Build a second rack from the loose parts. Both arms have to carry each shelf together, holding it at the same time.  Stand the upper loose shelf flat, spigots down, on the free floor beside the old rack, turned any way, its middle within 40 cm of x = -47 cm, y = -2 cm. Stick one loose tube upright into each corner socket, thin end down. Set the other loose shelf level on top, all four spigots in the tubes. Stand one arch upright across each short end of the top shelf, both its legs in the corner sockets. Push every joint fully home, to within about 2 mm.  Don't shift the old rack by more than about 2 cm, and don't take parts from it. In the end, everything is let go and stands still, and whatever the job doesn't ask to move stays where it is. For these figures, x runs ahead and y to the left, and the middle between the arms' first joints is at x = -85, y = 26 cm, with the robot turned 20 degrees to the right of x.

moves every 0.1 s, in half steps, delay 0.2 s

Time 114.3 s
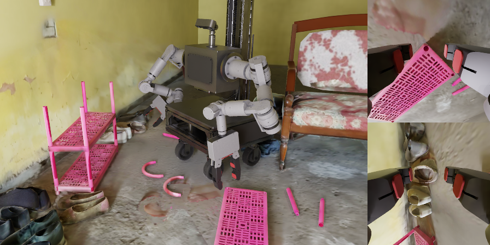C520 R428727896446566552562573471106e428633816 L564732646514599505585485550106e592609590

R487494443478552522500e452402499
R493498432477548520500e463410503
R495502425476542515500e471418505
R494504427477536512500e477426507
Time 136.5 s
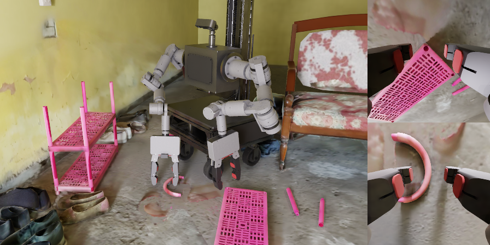C520 R474754679498597475400500507106e458629772 L564732646514599505585485550106e592609590

R500502500
R500504500
R500504500
R500504500e506512506
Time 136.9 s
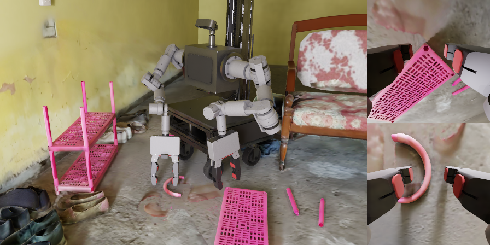C520 R474754679498597475400500507106e459629772 L564732646514599505585485550106e592609590

Re508512507
R502504501
R500504500
R500504500
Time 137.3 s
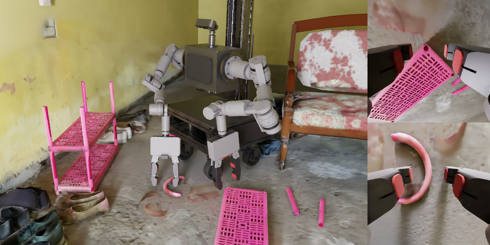C520 R474755679498597474400500507106e460630772 L564732646514599505585485550106e592609590

R498504499
R500504500
R500500500
R500500500
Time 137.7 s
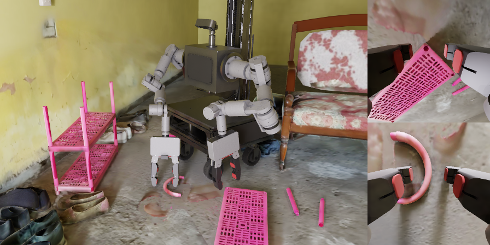C520 R474755679498597475400500508106e460630772 L564732646514599505585485550106e592609590

R502500501
R499496502
R499496502
hold
R499500502500502500479
R500500500500502500479
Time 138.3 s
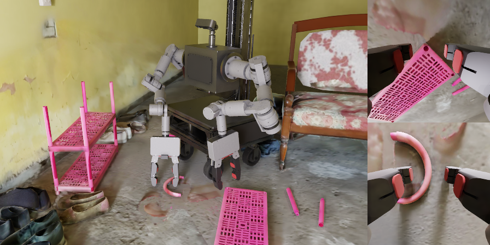C520 R474755679498597474400500507106e460631773 L564732646514599505585485550106e592609590

R498502499500500500485
R500504500500500500474
R500504500500500500486
R499506502500500500477
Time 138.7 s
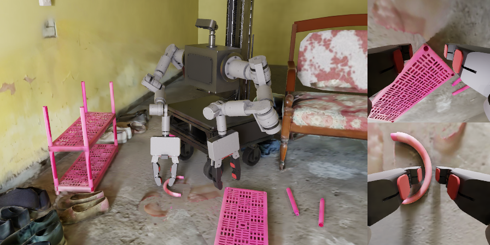C520 R474755679498597474400500508059e460631773 L564732646514599505585485550106e592609590

R500506500500500500479
R500506500500500500488
R498504499500500500494
R500504500500500500491
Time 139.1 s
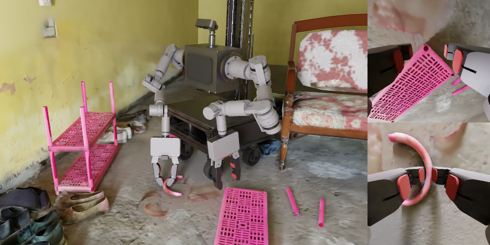C520 R474756680498597474400500508021e460631773 L564732646514599505585485550106e592609590

R500504500500500500496e511512504
R500504500e511512506
R499484502
R500464500
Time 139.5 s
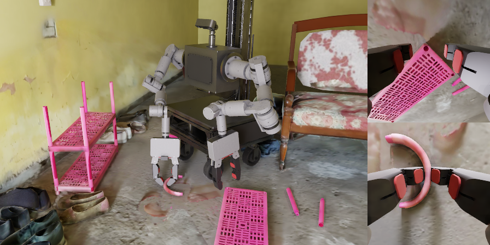C520 R474757679498597474400500508003e461632773 L564732646514599505585485550106e592609590

R500428500
R497398501
R497434501
R497484501
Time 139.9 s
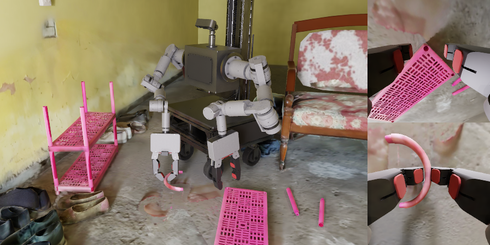C520 R474747680498597475400500508003e459631774 L564732646514599505585485550106e592609590

hold
hold
hold
hold
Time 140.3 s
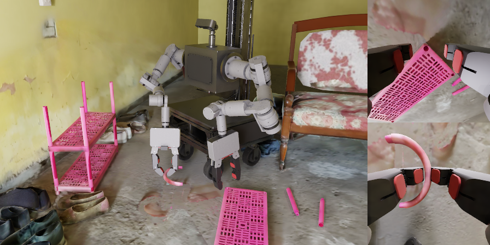C520 R474741679498597474400500508003e455629774 L564732646514599505585485550106e592609590

R491496508501498503497e492498504
R464490526504492508497e470488509
R430482559508486513497e442474517
R397474597517480520497e418456526
R366470646525476525498e404436536
R346462696535476528498e394416547
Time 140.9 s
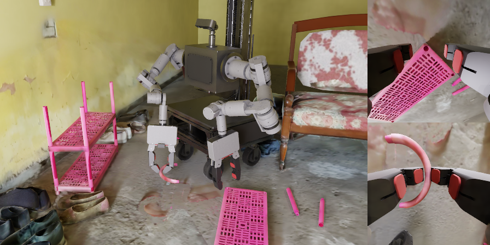C520 R464738688493597479400493501003e447625777 L564732646514599505585485550106e592609590

R329452753547478530498e394398560
R326432803556482529498e401386573
R396454689535492516498e444430549
R405438709538496512498e453426554
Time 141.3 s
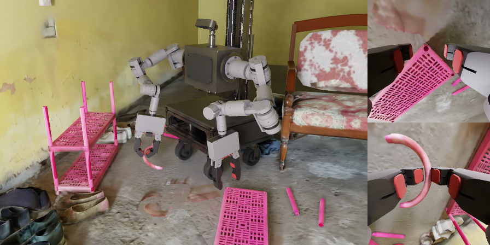C520 R433729733475597504405476479003e427608786 L564732646514599505585485550106e592609590

R389396796554496515498e445396577
R426422720541502509498e466430554
R449412700537504508498e479434552
R459376756548508507498e477416570
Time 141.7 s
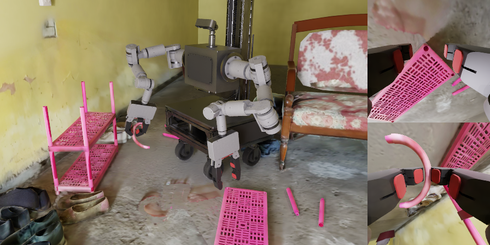C520 R410714784464587533409475467003e416590800 L564732646514599505585485550106e592609590

R470410684534508505498e486446550
R492422640527506500498e492456544
R500414647529508501498e496454545
R503428621523508501498e496464537
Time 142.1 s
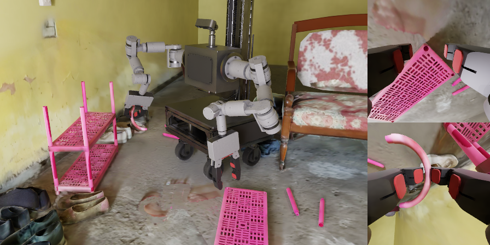C520 R404695823463575555408481465003e412578810 L564732646514599505585485550106e592609590

R503474543506502500498e498484518
R500496506
hold
hold
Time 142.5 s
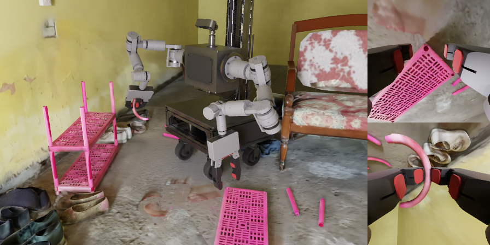C520 R404684841465567565407485466003e412572816 L564732646514599505585485550106e592609590

hold
R498502506503500499498e500504500
R488508523506498500498e497512503
R477518545510494503498e496522507
R465524569514488502498e494532513
R457528587518484502498e492540518
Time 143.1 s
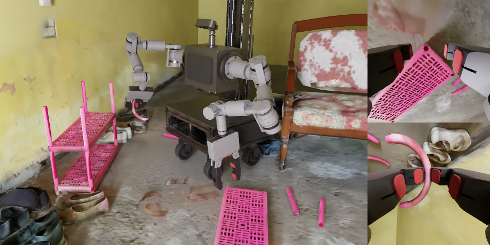C520 R402685844464565566408485464003e411574816 L564732646514599505585485550106e592609590

R452532602523480501498e493548521
R448532614526474498498e494554523
R448532620529468495498e496558530
R453530624530462491498e500562534
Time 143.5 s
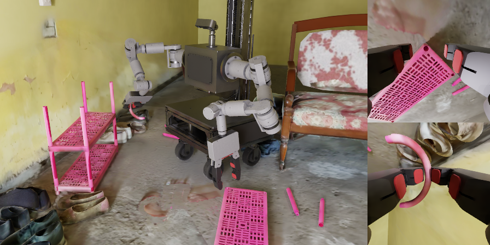C520 R393691863454555570413490451003e410582820 L564732646514599505585485550106e592609590

R461532620530458485498e501560536
R470532617531454476498e504558539
R486536607531450470498e507558542
R505542601531450464498e512558542
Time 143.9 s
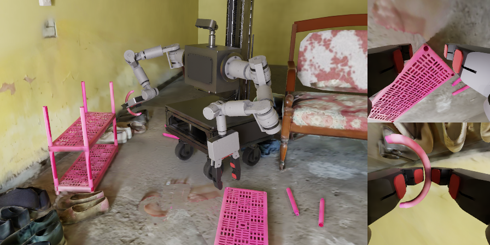C520 R383698888439545565431510428003e410595827 L564732646514599505585485550106e592609590

R525548592529450457498e514554542
R547550587526452452498e516550541
R572550582524454447498e517546539
R593546581521458444498e519542540
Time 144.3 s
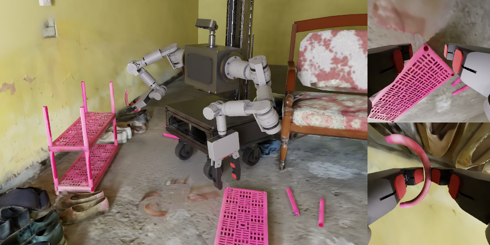C520 R386707908431551551468541415003e412606836 L564732646514599505585485550106e592609590

R611538580519462443498e517536537
R622526578519466443498e519534533
R625514574516472444498e516528528
R623504569514478450498e515522524
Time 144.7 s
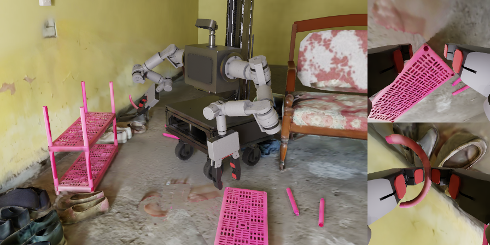C520 R406716925442570541514558419003e416614844 L564732646514599505585485550106e592609590

R613494560512482456498e514520521
R596488548510486463498e511514516
R569486535506492475498e508510513
R539492521502496486498e506506508
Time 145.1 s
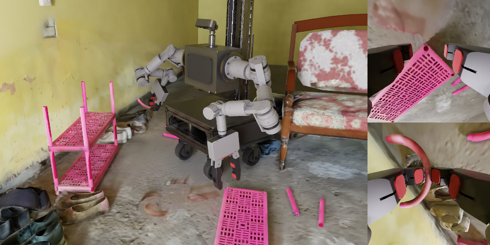C520 R430716938463583541545555430003e419619848 L564732646514599505585485550106e592609590

R516496509502498494498e503502503
R504500501
hold
hold
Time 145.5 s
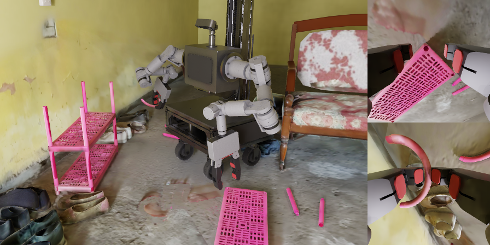C520 R438714942469586542552552432003e420620850 L564732646514599505585485550106e592609590

hold
R513506498499500497498e503502503
R545524491496504492498e510512509
R590548481492506487498e520524515
R636566471489510482498e533534528
